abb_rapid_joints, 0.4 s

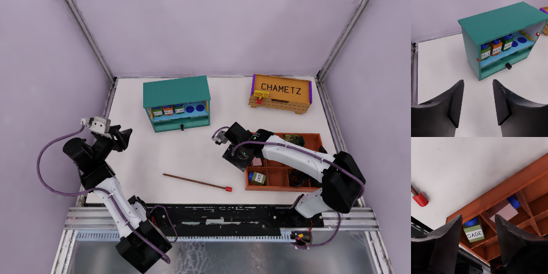R joints 48 87 61 -47 5 -9, 209 -97 96, 26 17 -95, 82 -55 13, 52. L joints 42 42 33 -2 61 10, 267 350 258, 94 -33 -9, -33 -95 0, 45. Camera -159 29 954, 49 3 -87, 1 -100 -2
T_ROB_R: MoveAbsJ [48.0,86.6,61.1,-46.8,4.8,-9.2], vmax, fine, tool0;
T_ROB_R: g_MoveTo 52.4;
T_ROB_L: MoveAbsJ [42.0,42.1,33.0,-1.8,60.9,9.6], vmax, fine, tool0;
T_ROB_L: g_MoveTo 45.0;

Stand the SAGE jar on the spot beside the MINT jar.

T_ROB_R: MoveAbsJ [45.9,84.0,59.4,-59.1,1.5,-17.8], vmax, fine, tool0;
T_ROB_R: g_MoveTo 53.2;
T_ROB_L: g_MoveTo 44.9;
